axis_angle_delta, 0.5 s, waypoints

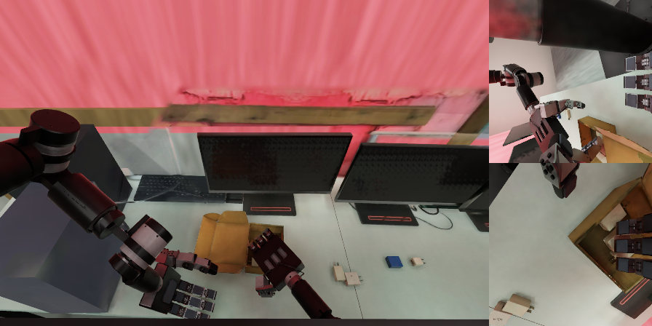R 305 -83 57, -11 -32 -94, -99 11 8, 98, tips -113 -48 141, -147 -157 134, -122 -178 134, -96 -197 127. L 247 99 156, -12 -99 1, -54 6 -84, 114, tips -111 42 144, -162 175 129, -136 197 129, -109 215 122. Base. Camera 43 -1 882, 69 0 -73, 0 -100 0

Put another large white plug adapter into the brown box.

right position: -1.4 0.3 0.3; rotation: -0.81 -0.45 0.37 0.4; gripper: 9.7; thumb: 0.0 -0.1 0.0; index: 0.0 0.0 0.1; middle: -0.1 -0.1 0.0; ring: 0.0 0.0 0.0
left position: 0.0 0.0 0.0; rotation: 0.77 0.64 -0.08 0.1; thumb: -0.1 0.0 0.0; index: 0.0 0.0 0.0; middle: 0.0 0.0 0.0; ring: 0.0 0.0 0.0
base: 0.0 0.0 0.0
